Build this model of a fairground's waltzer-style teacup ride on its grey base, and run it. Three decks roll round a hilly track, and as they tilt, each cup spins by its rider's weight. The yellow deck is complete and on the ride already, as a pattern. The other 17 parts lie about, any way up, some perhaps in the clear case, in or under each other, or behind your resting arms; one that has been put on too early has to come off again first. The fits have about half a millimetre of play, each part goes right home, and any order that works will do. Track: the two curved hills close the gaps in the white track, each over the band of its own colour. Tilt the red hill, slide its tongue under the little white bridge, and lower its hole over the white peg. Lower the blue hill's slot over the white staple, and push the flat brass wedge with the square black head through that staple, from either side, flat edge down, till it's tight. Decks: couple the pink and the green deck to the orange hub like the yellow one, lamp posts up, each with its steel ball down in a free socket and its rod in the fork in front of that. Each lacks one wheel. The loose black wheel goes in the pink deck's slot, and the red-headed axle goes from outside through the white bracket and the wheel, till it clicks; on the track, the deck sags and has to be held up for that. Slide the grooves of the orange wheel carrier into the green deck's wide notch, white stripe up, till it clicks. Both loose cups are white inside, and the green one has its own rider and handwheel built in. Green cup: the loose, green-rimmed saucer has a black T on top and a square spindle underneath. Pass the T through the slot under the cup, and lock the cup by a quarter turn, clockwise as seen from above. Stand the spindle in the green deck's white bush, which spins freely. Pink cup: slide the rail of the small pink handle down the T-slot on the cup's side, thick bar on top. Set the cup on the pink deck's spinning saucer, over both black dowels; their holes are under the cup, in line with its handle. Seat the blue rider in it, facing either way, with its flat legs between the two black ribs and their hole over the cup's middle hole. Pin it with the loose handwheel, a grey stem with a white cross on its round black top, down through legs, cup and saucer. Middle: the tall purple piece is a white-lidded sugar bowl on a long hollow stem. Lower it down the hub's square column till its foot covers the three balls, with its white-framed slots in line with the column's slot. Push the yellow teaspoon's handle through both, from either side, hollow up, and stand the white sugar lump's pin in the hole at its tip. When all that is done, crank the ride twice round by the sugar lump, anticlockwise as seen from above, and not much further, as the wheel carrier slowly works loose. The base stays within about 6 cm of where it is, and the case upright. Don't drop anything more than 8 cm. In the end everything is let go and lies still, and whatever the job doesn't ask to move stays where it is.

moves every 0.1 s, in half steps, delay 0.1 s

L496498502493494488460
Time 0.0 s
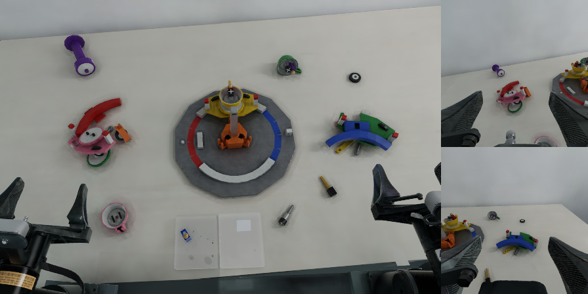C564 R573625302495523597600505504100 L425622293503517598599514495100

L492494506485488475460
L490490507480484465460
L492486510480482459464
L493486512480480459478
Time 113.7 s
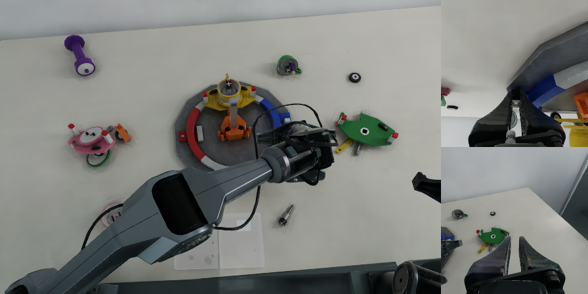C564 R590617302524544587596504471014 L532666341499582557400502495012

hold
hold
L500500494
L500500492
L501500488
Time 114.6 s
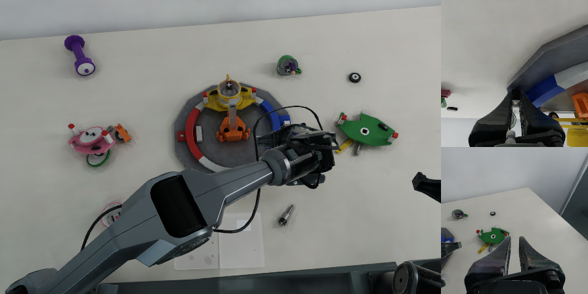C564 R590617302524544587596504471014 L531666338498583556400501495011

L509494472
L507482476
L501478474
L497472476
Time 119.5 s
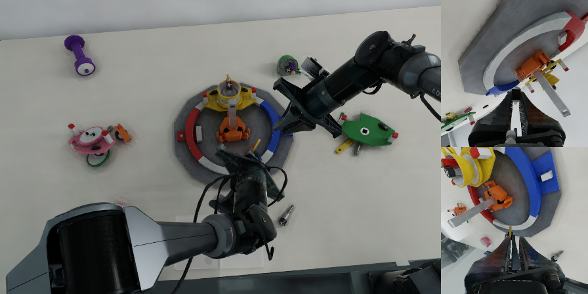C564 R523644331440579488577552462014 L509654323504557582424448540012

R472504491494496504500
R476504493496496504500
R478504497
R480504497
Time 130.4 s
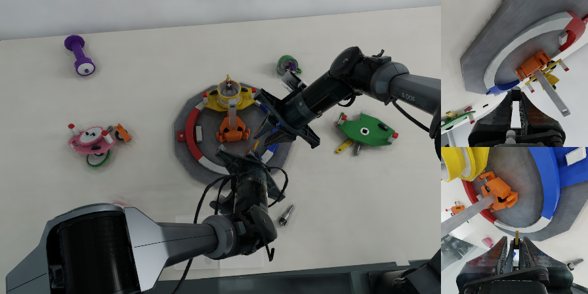C564 R514651328437576485574553459024 L509654323504556582424449539012

R498506500490492503500
R498512498482484509500
R494520494484484507500
R491526488490490503500
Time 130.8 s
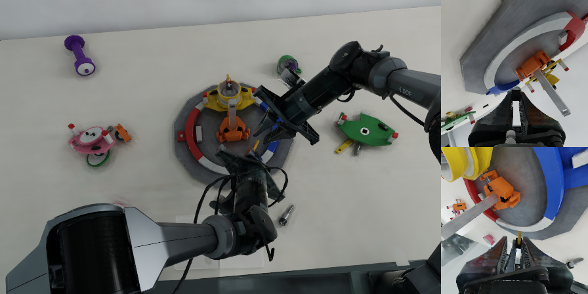C564 R514650329436574480574553460024 L509654323504556582424449539012

R489522487494494502500
R486520491
R485522489
R485522489
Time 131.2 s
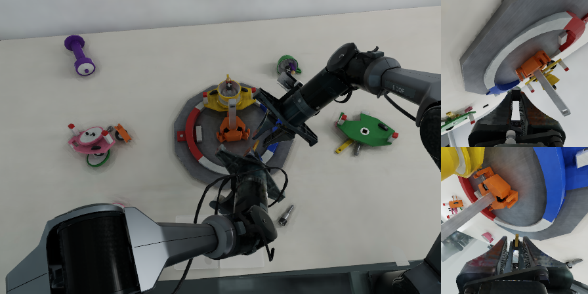C564 R513652329436573476575553460024 L509654323504556582424449539012

R484522491
R486524493
R490522494
R494520494
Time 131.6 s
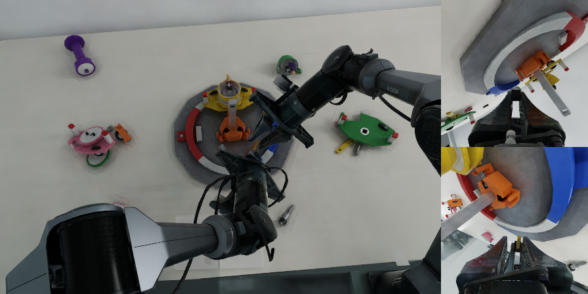C564 R512653328435572475575553460024 L509654323504556582424449539012

R496518494
R496518494
R498514494
R498508496
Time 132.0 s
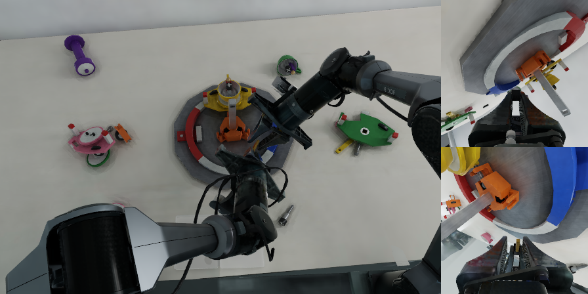C564 R511655328436572475575553460024 L509654323504556582424449539012

R500504498
hold
R500500498500500500477
R500500500500500500477
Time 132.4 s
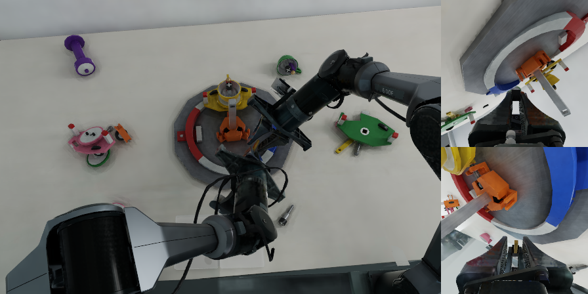C564 R511655327436572475575553460017 L509654323504556582424449539012

R500500500500500500490
hold
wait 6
L500500500500502500521
L500500500500500500521
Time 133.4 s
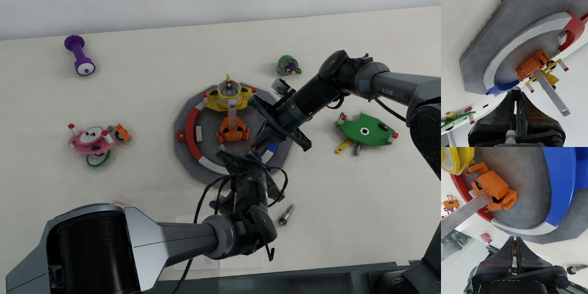C564 R511656327436572475575552460005 L509654323504556582424448539014

L500500500500500500515
hold
hold
hold
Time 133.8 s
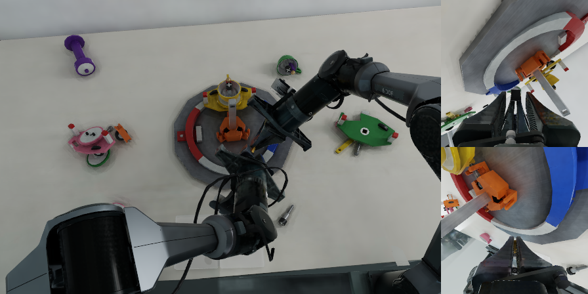C564 R511656327436572475575553460005 L509654323504556582424448539031

hold
L498494490
L497488480
L489474471498494496500
L482464463498490494500
L463460478495480484500
L448462495491472476500
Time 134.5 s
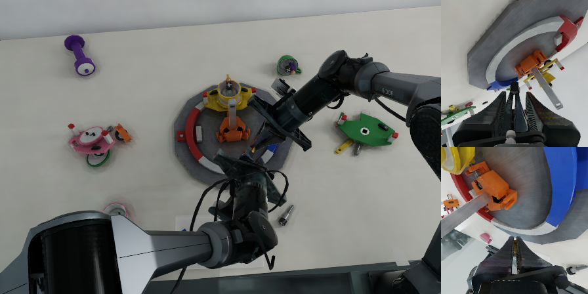C564 R511656327436572475575553460005 L508649318504557582421451538031

L442466505490468469500
L437468513490464467500
L439474511490464465500
L444476507490464465500
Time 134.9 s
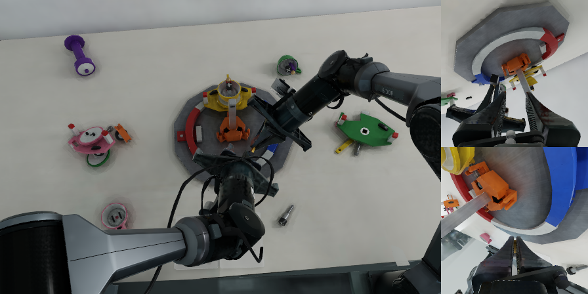C564 R511656327436572475575553460005 L499643319500560580410465526031

L444478505490466463500
L446478503490466463500
L446478501490466463500
L448478499490466463500
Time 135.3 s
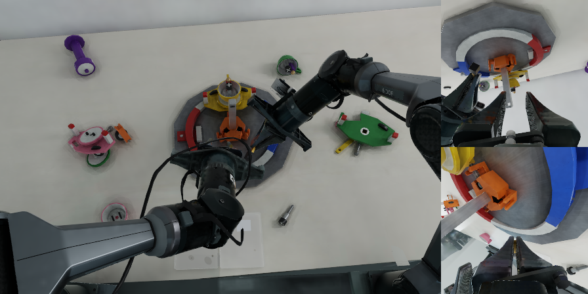C564 R511656327436572475575553460005 L491639320497564577402484509031

L448480497490466461500
L450482498490466461500
L452484496492466462500
L452484494492466462500
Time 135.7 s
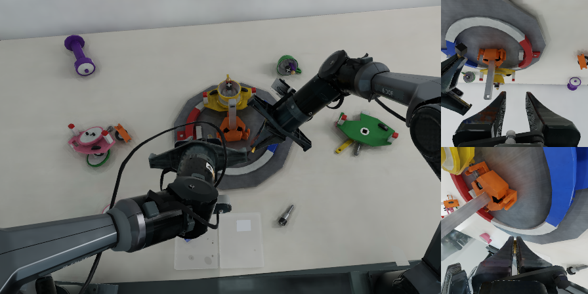C564 R511656327436572475575553460005 L482635320496568573400504491031

L454484492492466462500
L454484492492466462500
L456484490492466460500
L456486490494466460500
